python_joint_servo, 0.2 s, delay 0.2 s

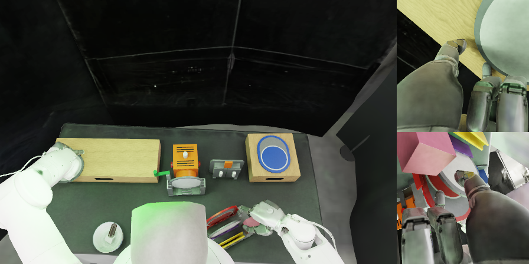R joints -55 -70 119 121 -117 -4 26, 269 -226 132, -1 47 -88, -92 -36 -18, 31, tips -49 -75 198, -46 -114 198, -26 -78 97, -6 -80 91, 13 -87 80. L joints 114 -38 -83 72 12 -23 -14, 534 475 95, 29 -26 -92, 23 95 -19, 45, tips -50 70 197, -48 124 197, -25 78 97, -4 81 92, 15 85 82. Camera 48 -43 1220, 48 0 -88, 4 -100 2
right.servo_j([-0.967, -1.226, 2.074, 2.119, -2.034, -0.069, 0.447])
right.gripper.move(0.031)
right.move_thumb(-0.049, -0.075, 0.198)
right.move_index(-0.046, -0.114, 0.198)
right.move_middle(-0.026, -0.078, 0.097)
right.move_ring(-0.006, -0.080, 0.091)
right.move_little(0.013, -0.087, 0.080)
left.servo_j([1.998, -0.662, -1.451, 1.249, 0.210, -0.407, -0.237])
left.gripper.move(0.045)
left.move_thumb(-0.050, 0.070, 0.197)
left.move_index(-0.048, 0.124, 0.197)
left.move_middle(-0.025, 0.078, 0.097)
left.move_ring(-0.004, 0.081, 0.092)
left.move_little(0.015, 0.085, 0.082)

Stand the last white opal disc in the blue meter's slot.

right.gripper.move(0.033)
right.move_thumb(-0.048, -0.075, 0.198)
left.servo_j([2.050, -0.681, -1.478, 1.316, 0.197, -0.429, -0.233])
left.gripper.move(0.035)
left.move_thumb(-0.049, 0.072, 0.196)
